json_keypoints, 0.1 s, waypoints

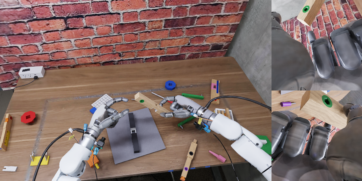R 487 -116 181, 1 85 -52, -99 9 12, 25, tips -56 -148 230, -54 -181 230, -26 -147 132, -5 -150 127, 11 -158 120. L 467 38 270, -4 -99 11, 94 -7 -32, 57, tips -80 135 218, -79 203 218, -34 149 119, -14 153 120, 4 157 115. Camera 41 66 873, 64 -10 -76, -15 -99 0
{"right": {"points": [485.6, -219.0, 243.7, 509.4, -118.4, 178.8, 465.1, -114.6, 183.9], "thumb": [-56.3, -148.3, 229.6], "index": [-53.8, -180.7, 229.8], "middle": [-26.2, -147.2, 132.5], "ring": [-5.1, -149.9, 127.1], "little": [11.4, -158.2, 120.4]}, "left": {"points": [471.8, 156.8, 257.0, 503.3, 34.8, 257.8, 430.7, 40.4, 282.3], "thumb": [-79.8, 135.2, 218.3], "index": [-78.9, 203.0, 218.4], "middle": [-33.8, 149.2, 119.5], "ring": [-14.3, 153.1, 119.5], "little": [3.8, 157.2, 114.6]}}

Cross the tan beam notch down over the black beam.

{"right": {"points": [495.1, -196.2, 238.6, 504.7, -110.8, 154.3, 484.8, -109.4, 155.8], "index": [-53.7, -180.5, 229.8]}, "left": {"points": [486.3, 166.8, 264.3, 504.8, 44.3, 238.8, 431.5, 52.9, 269.2], "thumb": [-79.6, 135.6, 218.3], "index": [-78.6, 202.4, 218.4]}}
